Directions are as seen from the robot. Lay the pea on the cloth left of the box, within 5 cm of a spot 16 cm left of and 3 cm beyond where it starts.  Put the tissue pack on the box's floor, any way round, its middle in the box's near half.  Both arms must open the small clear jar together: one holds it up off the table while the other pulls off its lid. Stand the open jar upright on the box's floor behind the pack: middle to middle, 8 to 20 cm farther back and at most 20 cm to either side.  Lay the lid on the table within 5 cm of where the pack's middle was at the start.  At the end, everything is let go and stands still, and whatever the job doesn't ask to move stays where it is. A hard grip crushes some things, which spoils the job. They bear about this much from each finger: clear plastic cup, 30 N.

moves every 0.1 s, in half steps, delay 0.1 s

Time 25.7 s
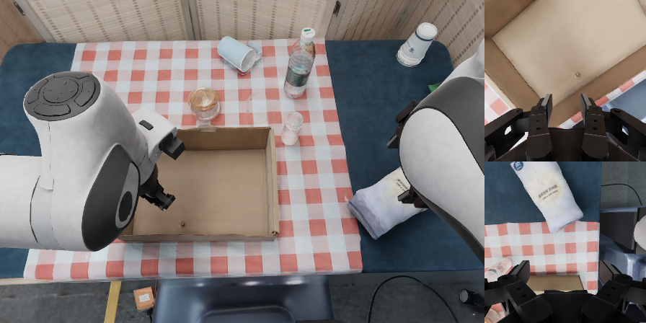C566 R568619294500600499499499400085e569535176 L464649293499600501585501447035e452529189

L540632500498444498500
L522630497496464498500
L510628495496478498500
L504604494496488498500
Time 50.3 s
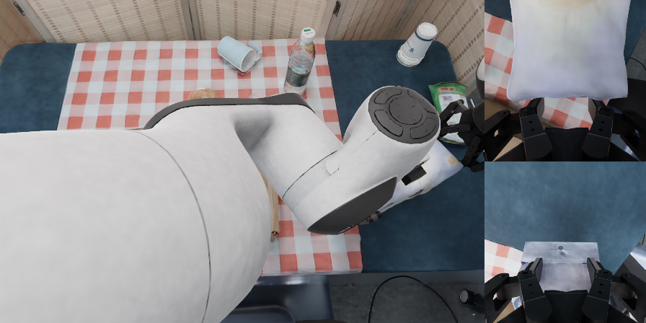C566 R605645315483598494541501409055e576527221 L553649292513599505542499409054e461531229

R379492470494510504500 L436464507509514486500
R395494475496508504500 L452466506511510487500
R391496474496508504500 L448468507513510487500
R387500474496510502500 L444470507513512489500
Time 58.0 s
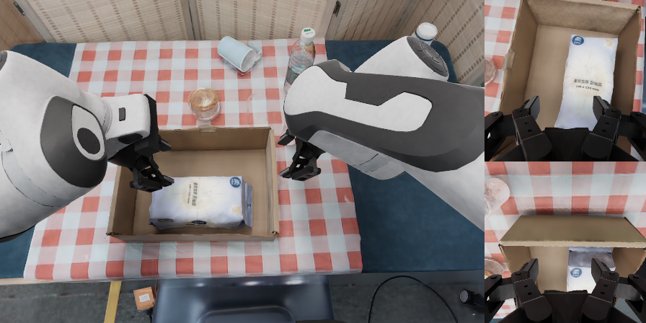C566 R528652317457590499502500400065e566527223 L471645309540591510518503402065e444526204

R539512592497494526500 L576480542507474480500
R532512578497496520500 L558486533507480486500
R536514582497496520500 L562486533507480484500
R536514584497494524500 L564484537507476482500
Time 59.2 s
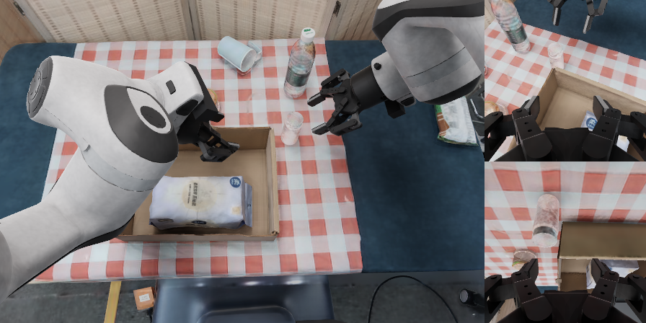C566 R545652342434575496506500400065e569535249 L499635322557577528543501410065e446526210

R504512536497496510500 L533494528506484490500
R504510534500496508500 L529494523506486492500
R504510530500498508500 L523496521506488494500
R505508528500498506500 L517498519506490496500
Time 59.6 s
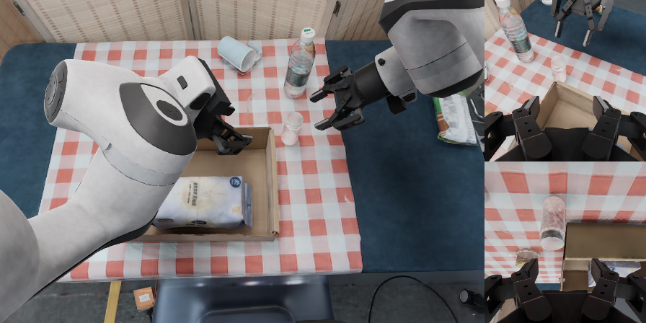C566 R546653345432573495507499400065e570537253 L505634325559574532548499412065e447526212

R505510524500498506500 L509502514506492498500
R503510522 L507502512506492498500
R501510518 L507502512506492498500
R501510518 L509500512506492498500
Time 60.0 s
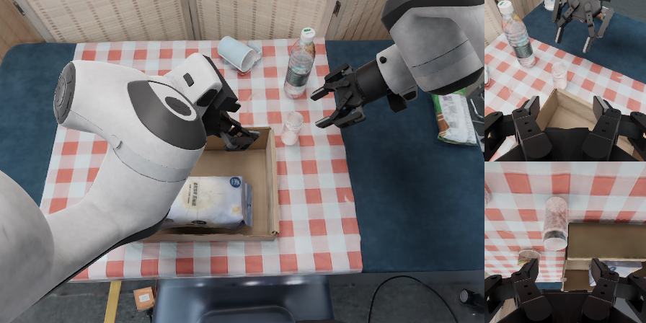C566 R547653346431572494507499400065e570538254 L508633327560572534550499413065e448527214

R501508516 L509500512506492498500
R501508516 L505502510504492500500
R501508512 L500504508504494500500
R500506506 L496506506504494502500
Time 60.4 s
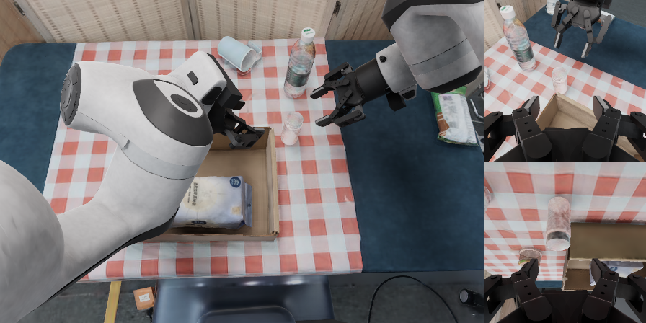C566 R547653348430571494508499400065e570539256 L510632328561571535551498414065e449527214

R500502502 L494506506504494502500
L494506504504494502500
R498494498 L494504504504494502500
R500494498 L496504502
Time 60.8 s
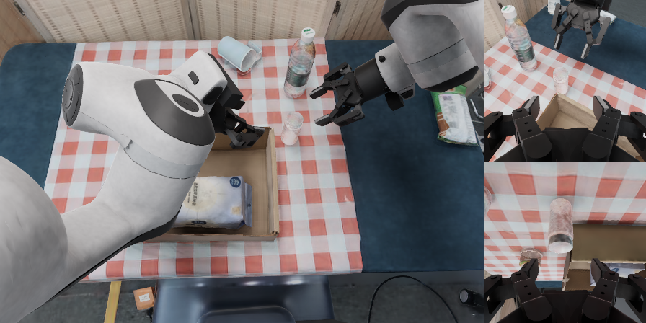C566 R547654349430571494508499400065e570540258 L510632328560571537553499415065e449527215

R500496496 L496504500
R500496496 L496502500
R500496496 L494502500
R500496496 L494500500
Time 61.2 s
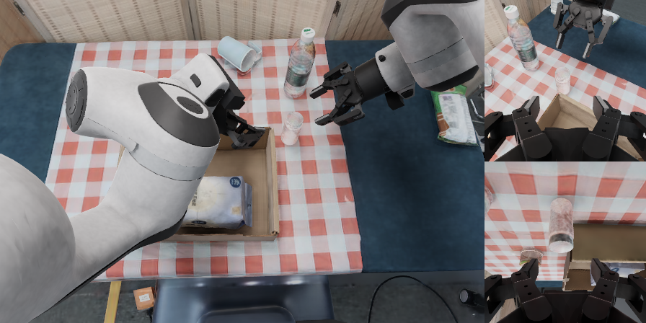C566 R547654349430571494508499400065e570540258 L510633328560571538554500416065e449527215

R500496496 L496500500
R500496496
R498498496
R498498496
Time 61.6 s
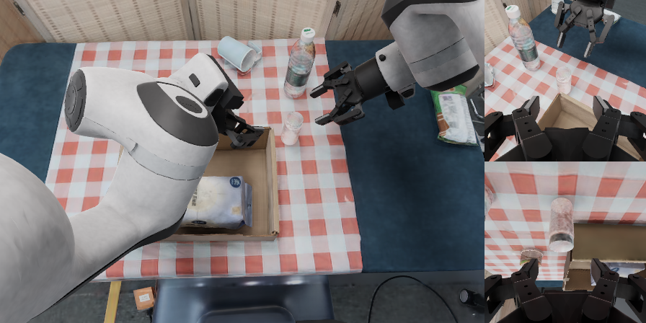C566 R547654349430571494508499400065e570540257 L510633329559571538554500416065e449527215

R498500494
R498502494
R500502494
hold
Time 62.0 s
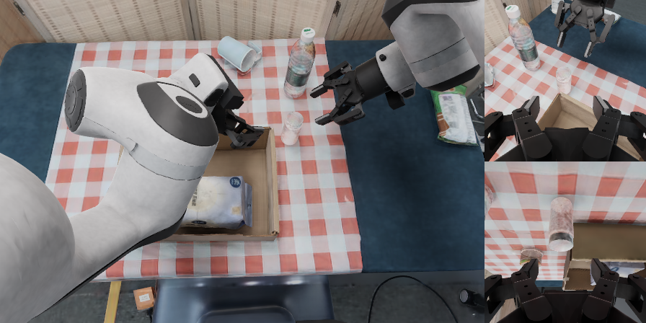C566 R547654348430571494508499400065e570539257 L510633329559571538554500416065e449527215

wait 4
R494508504
R488516503
R474536507
R461550512
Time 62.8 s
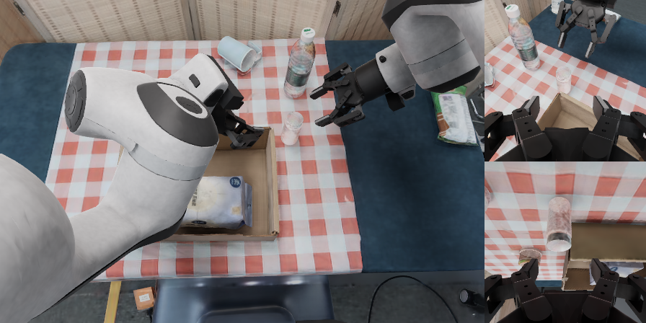C566 R546654347429570493508499400065e570540257 L509633329559571538554500416065e449527215

R461552514
R461556516
R463554516
R469550514
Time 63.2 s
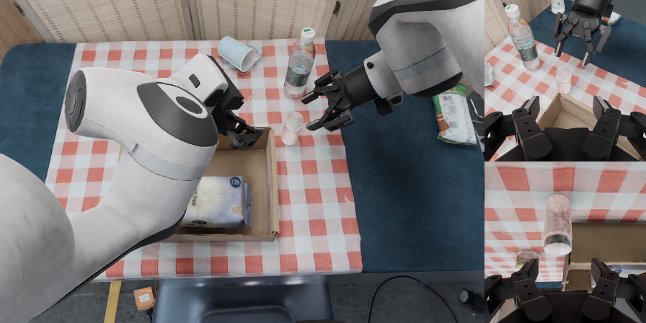C566 R542659347429570493508498400065e569541259 L510633329559571538554500416065e449527215

R475542515
R477538515
R481534513
R481534513
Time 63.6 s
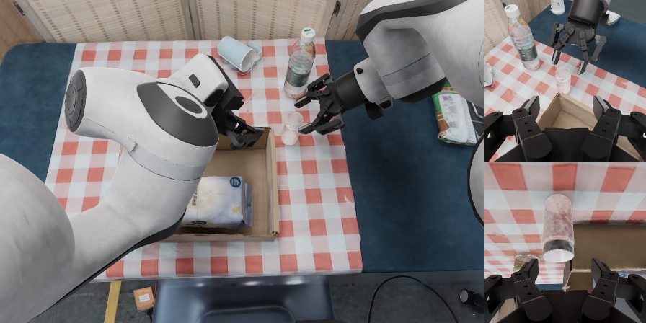C566 R539663347429570493507497400065e568542261 L510633328559571538554500416065e449527215

R485528513
R487524513
R489522513
R491520514
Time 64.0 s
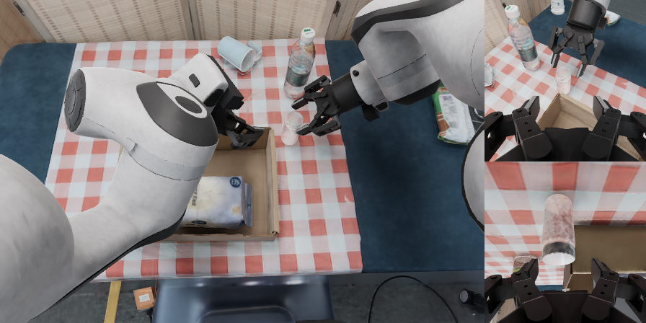C566 R537664347429570493507497400065e568543262 L510633328559571538554500416065e449527215

R491518514506500498460
R493516512504498498460
R496512508502498498460
R498506506500500500460
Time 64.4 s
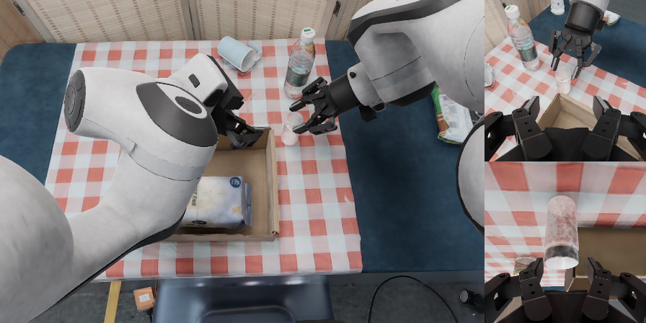C566 R537666348430571494508499400049e567543263 L510633328559571538554500416065e449527215

R500500508500500500460
R502502506500500500460
R502498504500500500460
R502494502500500500460
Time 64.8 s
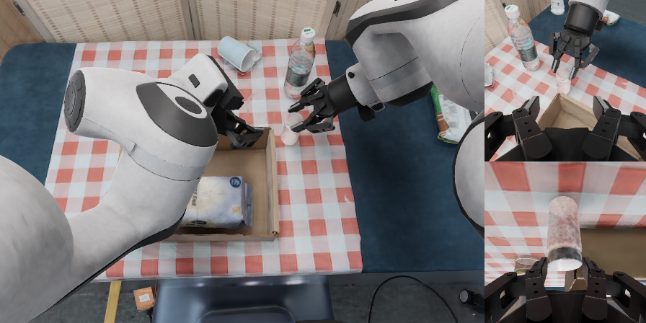C566 R536666349430571494508499400043e567544263 L510633328559571538554500416065e449527215

R502490502
R500486500
R500486500
R500488498
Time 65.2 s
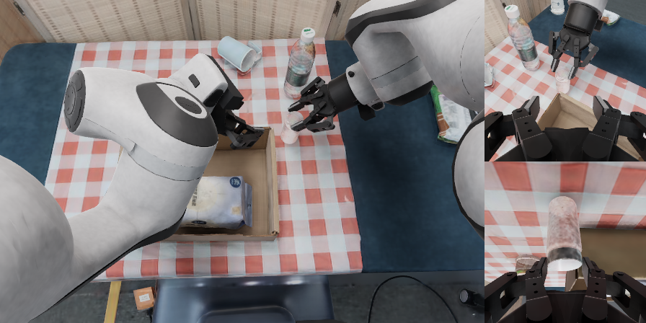C566 R536666349430571494508500400043e567544263 L510633328559571538554500416065e449527215

R500488498
R500488496
R500488496
R500490496
R500490494
R500490494
R500492494
R500494492
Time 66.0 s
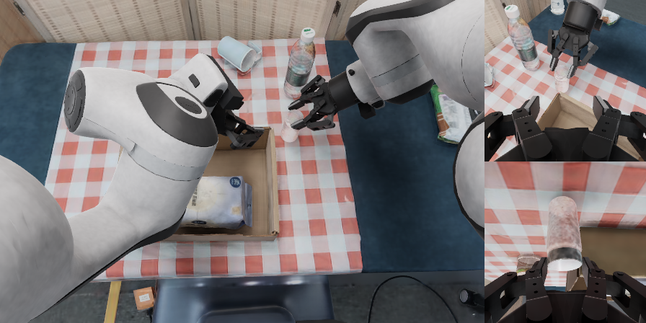C566 R536665350430571495508501400043e567544263 L510633328559571538554500416065e449527215

R500496492
R501500490
R502500492
R502502494
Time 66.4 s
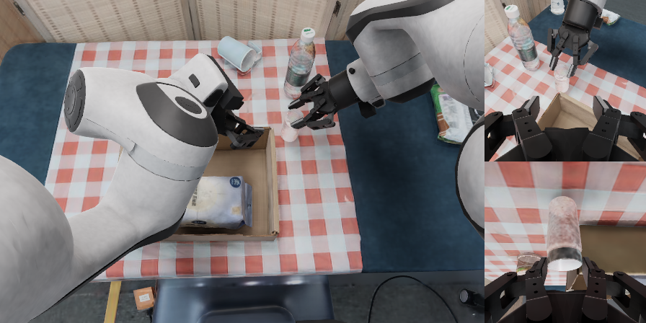C566 R536664350430571494508500400043e567543263 L510633328559571538554500416065e449527215

R502500494
R502500496
hold
hold
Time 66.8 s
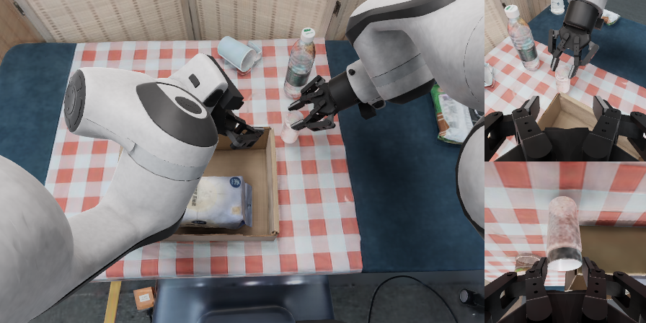C566 R536665349430571494508499400043e567543262 L510633328559571538554500416065e449527215

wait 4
R502492500500498500490
R502482500500494500490
R502452500500488500490
R502426504500482500490
R502398508500476500490
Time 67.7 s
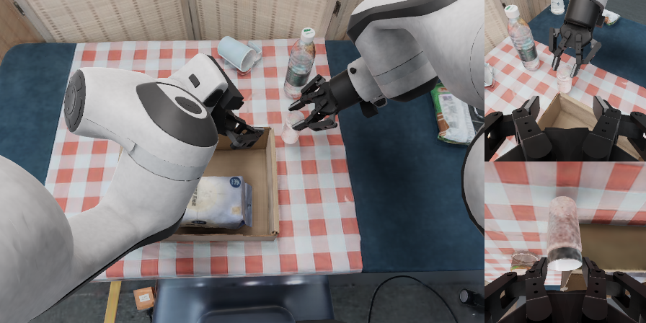C566 R536662348430571491512499401043e567542261 L510633328559571538554500416065e449527215

R501380512502472500490
R492376506502466500490
R482380499500464500490
R461416482500464500490
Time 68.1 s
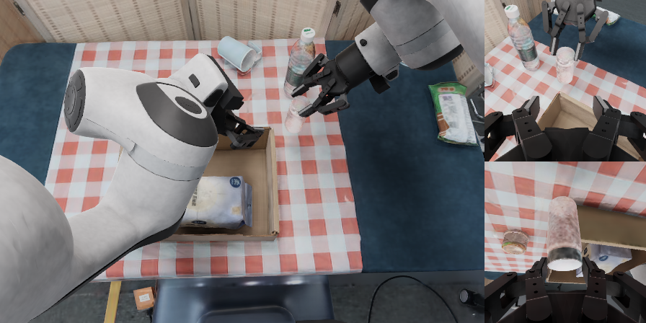C566 R536644346432571480527499404043e568539256 L510633328559571538554500416065e449527215

R445452473500468500490
R436480469500472500490
R447498479500480500490
R453504482500484500490
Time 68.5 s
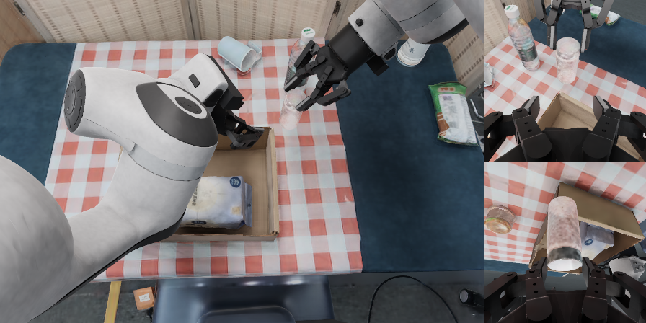C566 R529635341437571469543499410043e567537253 L510633328559571538554500416065e449527215

R463504484502486500490
R465504482502486502490
R467504482502488502490
R469502484502488502490
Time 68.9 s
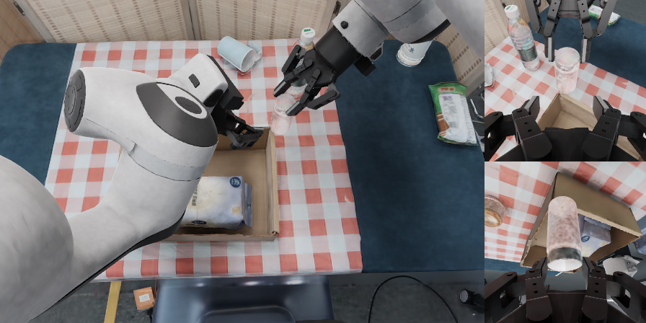C566 R525635338439571465547498412043e566537253 L510633328559571538554500416065e449527215

R473502485504488502490
R478502491504492502490
R480502491504492502490
R479502489504492502490
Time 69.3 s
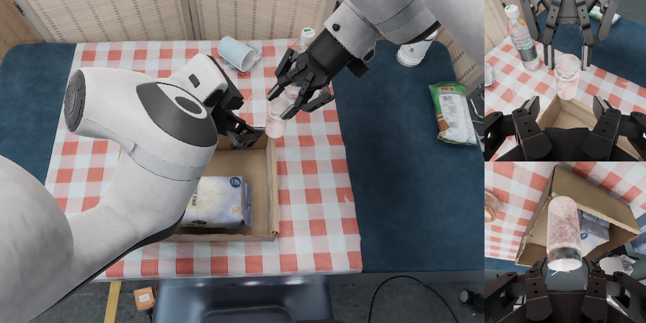C566 R523635337440571464549497413043e565537253 L510633328559571538554500416065e449527215

R477502489504490502490
R479502489504490502490
R480500493504492502490
R486500495504494502490
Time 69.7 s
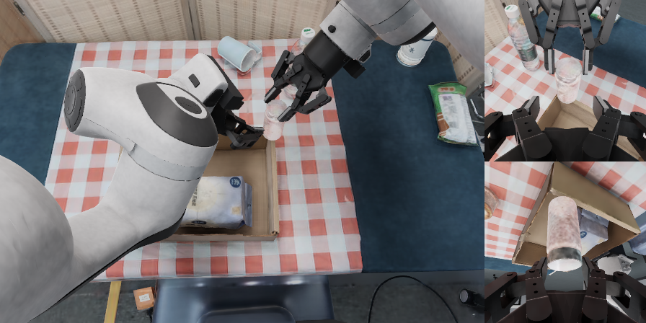C566 R521635335440571462551497414043e565537252 L510633328559571538554500416065e449527215

R488502497504496502490
R490502499504496502490
R490502499504496502490
R490502499
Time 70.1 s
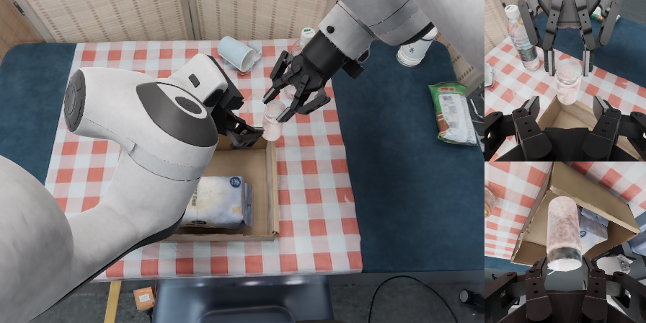C566 R521635335441571462552498415043e565537252 L510633328559571538554500416065e449527215

R492502502
R494502502
R498502504
R500502504
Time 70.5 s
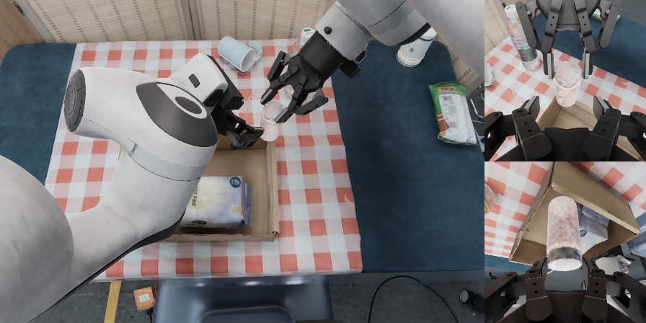C566 R520635334441571461554499416043e564537252 L510633328559571538554500416065e449527215

R500502504
R500502504
R500502504
hold
hold
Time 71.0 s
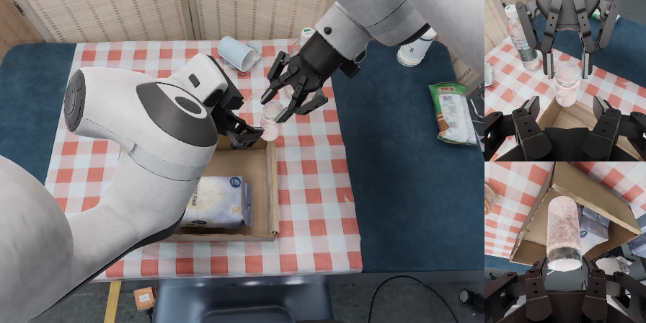C566 R520635335441571462553499415043e564537252 L510633328559571538554500416065e449527215

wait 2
L508510504
L514520507502500500500
L529540516504500502500
L541554522506500502500
L545556526506500504500
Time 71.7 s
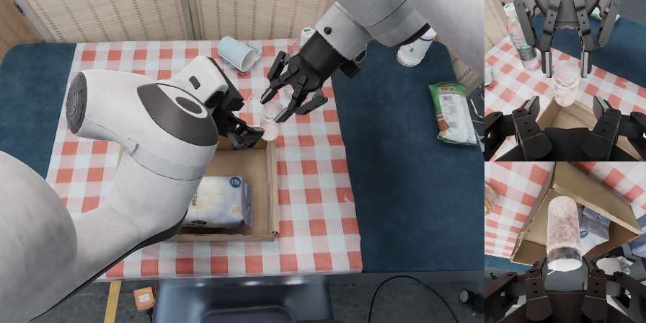C566 R519635335441571462553499415043e564537252 L510634328560571538554500416065e450527216

L547556530506500504500
L540548532506500504500
L536542532506500504500
L531536530506498504500
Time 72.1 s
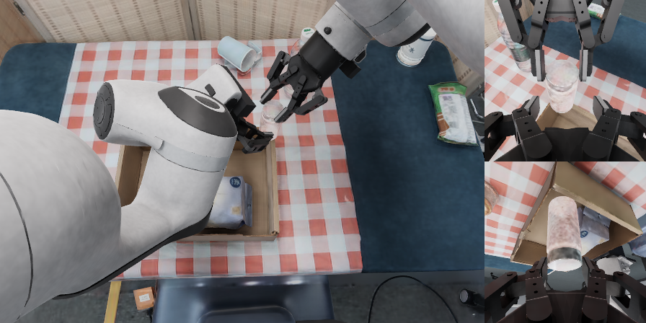C566 R519635335441571462553499415043e564537252 L515640330560570538553500415065e453528224

L525530525506498506500
L523526521506498506500
L523524519506498504500
L523524519506498504500
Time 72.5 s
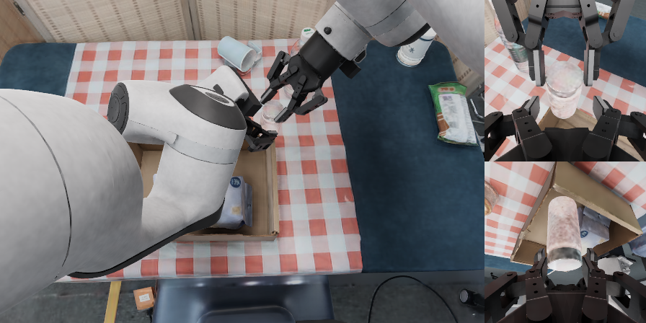C566 R519635335441571462553499415043e564537252 L518643332560570538553501415065e454530228

L523526517504498504500
L519524515504498504500
L517520513504498504500
L513516511504498504500
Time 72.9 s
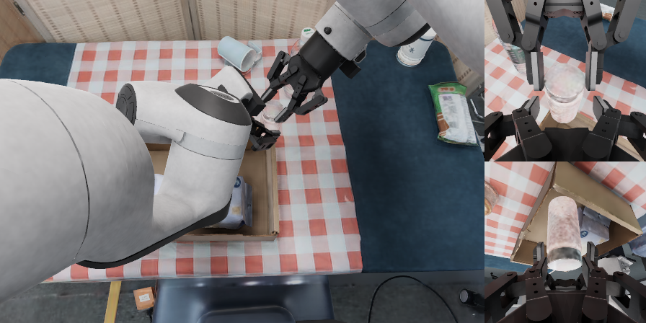C566 R519635335441571462553499415043e564537252 L519645334560570538553500415065e455530231

L511514511506498506500
L510514508506498506500
L510512506504498504478
L512512505502498504478
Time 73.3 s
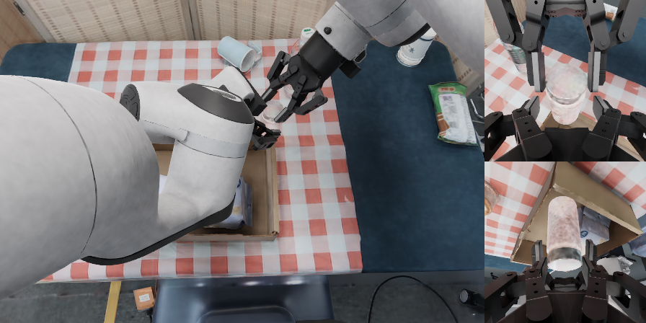C566 R519635335441571462553499415043e564537252 L520645334560570539553502415063e456531232

L508510504502500502482
L504506504502500502491
L504502502
hold
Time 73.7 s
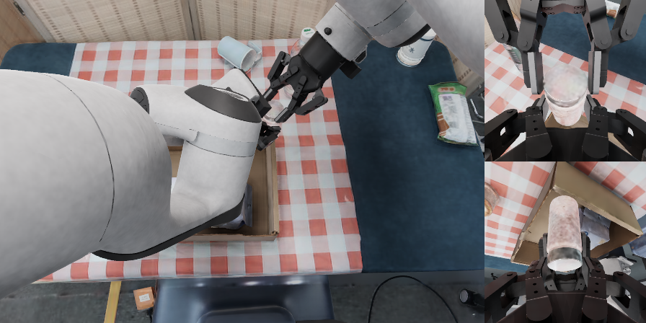C566 R520636335441571463553499415043e564537252 L521647335558571540554504416044e457531233

R498496498
R498496498
R498496498
R498496498
R498496498
R498496498
R498496498
R498496498
R498496498
R498496498
R498496498
R498496498
R498496498
R498496498
R498486498
R498478498
R500464500
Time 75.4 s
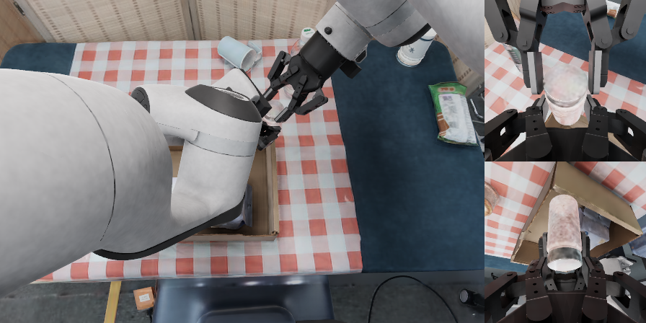C566 R520635335441571462553499415043e564536252 L521647335558571540554504416044e457532233

R502454500
R506460506 L496498500
R509468510500504496490 L490496501
R511486511500506494490 L490496503
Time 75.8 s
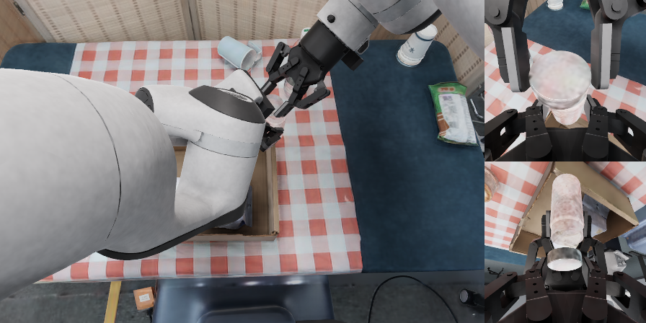C566 R518627334440570461556501417043e565535250 L522647335559571539553504415044e457532234

R513502513498506494490 L490496503
R513512513498506494490 L490496503
R513516513498506494490 L490496501
R513516513498506494490 L492496502
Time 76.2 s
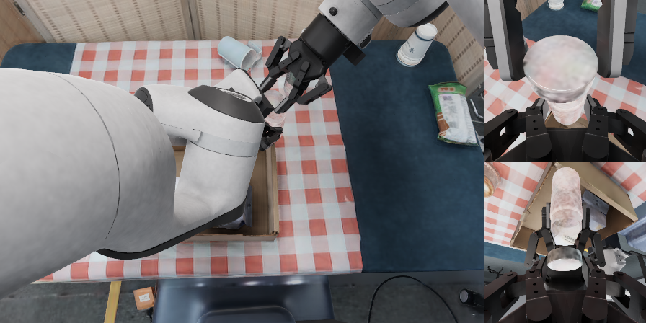C566 R518624333440570461556501417043e565534248 L522647335559571540553504415044e457532234

R513516515498506494490 L496496500
R513516515500506494490 L498496498
R513516513500504494490 L500496496
R509514512 L500498496
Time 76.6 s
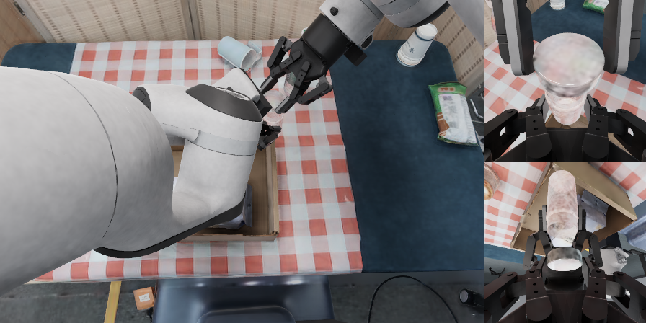C566 R519625334440570461554500416043e565535249 L521647335558571540554504416044e457532234

R505510510 L500498496
R502504506 L498500496
R500500504 L498502496
L498502494
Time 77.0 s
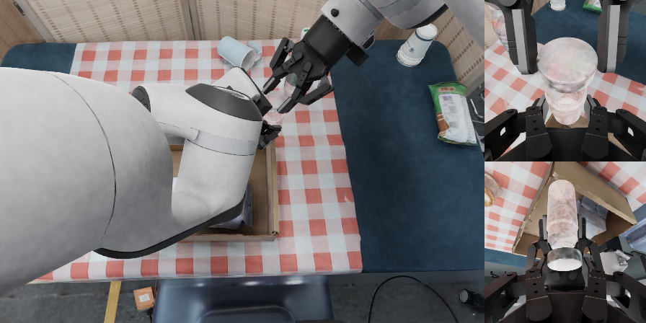C566 R520627335441571462553499415043e565535249 L521647336558570540554504416044e457532234

L498502494
L500500496
hold
hold
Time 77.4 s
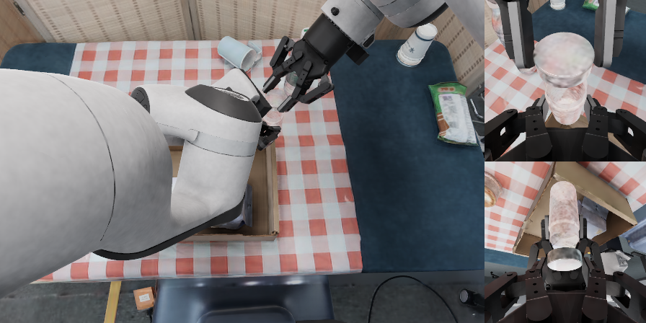C566 R520626335441571462553499415043e565535249 L521647335558571540554504416044e457532233

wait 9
R512500497
R524498493
R553498489500504502490
R579496482
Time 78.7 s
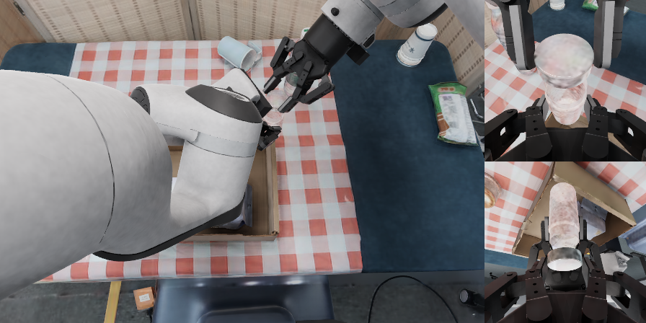C566 R521627335442572462553499415043e565535249 L521647335558571540553504416044e457531233

R583494476
R588502462500502504490 L496502498
R586510454 L492502496498498500500
R585520446502500506490 L488502495
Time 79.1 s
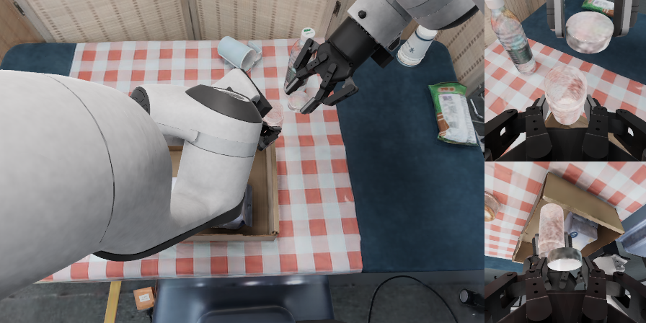C566 R533628335441572464550498414043e568534248 L521647335558571540553503416044e457531233

R560514453502500506490 L490500495498496500500
R561520451502500506490 L480498493498494500500
R563526451502500506490 L473498489498490502500
R571532450502500506490 L465498484498488502500
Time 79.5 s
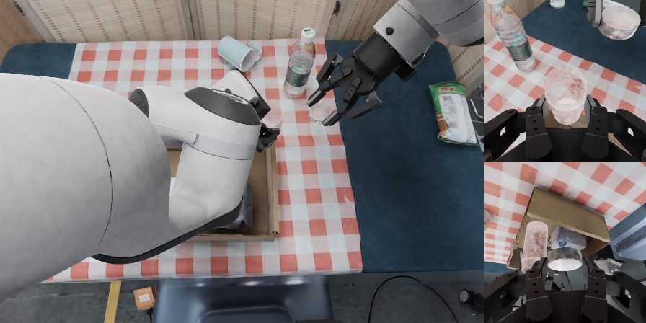C566 R543632330441572464549497413043e570534247 L520647334558571540555502416044e457531232

R556526459504500506490 L469498486498490502500
R558528459504500506490 L467500486498488502500
R562532457506502504490 L463500484498486502500
R570538456506502504490 L459502484498484504500
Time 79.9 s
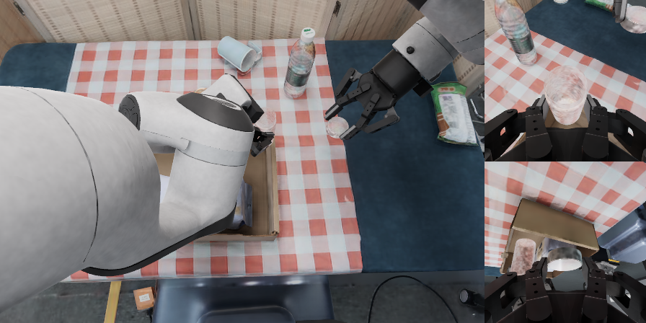C566 R553637326440571464548497412043e572533246 L516648331556572540557501418044e456530230

R554528463506502504490 L465500486498486504500
R558530461506502504490 L471508488498486502500
R562532461506502504490 L474516491500488502500
R570540458506502504490 L474524493500488502500
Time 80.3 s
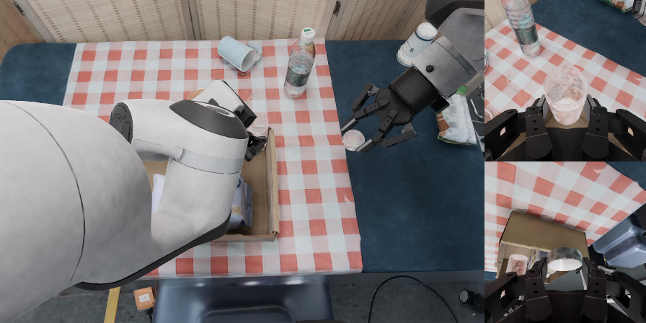C566 R562642321439571465546497411043e574533246 L512649329554574541561499421044e455530228

R554532465506500504490 L478520497502492504500
R558536465504500504490 L484526501502494504500
R562540465504500504490 L488530505504496504500
R570548464504502504490 L490540507504498504500
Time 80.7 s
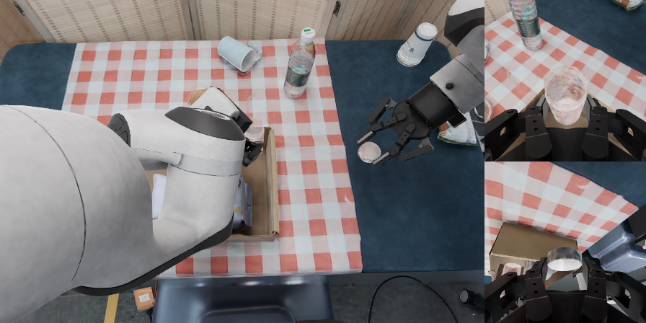C566 R571646316438571467545497411043e576534245 L511651327553574542564498423044e455530228

R556540469 L492536510
R558542467504502504490 L493540514
R562546467 L495540516
R568550463504500502490 L497544520
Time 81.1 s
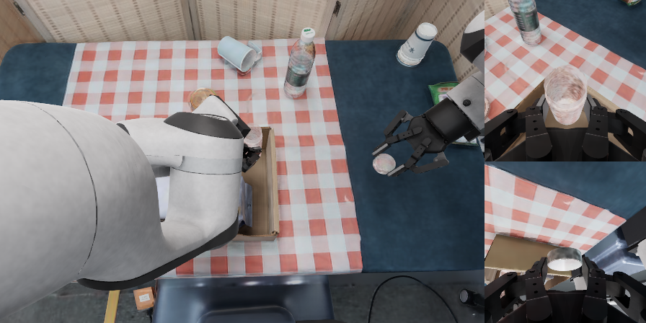C566 R581652312438571468543497410043e579535247 L510655326552574542564498423044e455530230

R554542471 L497536522
R552550471504500504490 L497538522
R550560470504500504490 L497542524
R552568471504500504490 L497544522
